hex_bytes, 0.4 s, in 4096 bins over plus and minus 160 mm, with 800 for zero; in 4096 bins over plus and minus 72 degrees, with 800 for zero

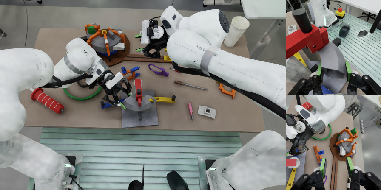R -5 709 566, -72 63 28, -8 -48 88, 44. L -53 924 407, 66 50 -56, -65 1 -76, 51. Camera 1036, 1 90 44, 100 -1 0

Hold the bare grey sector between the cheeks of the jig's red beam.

8008008008008008007597D37BA7B8800800800DB9
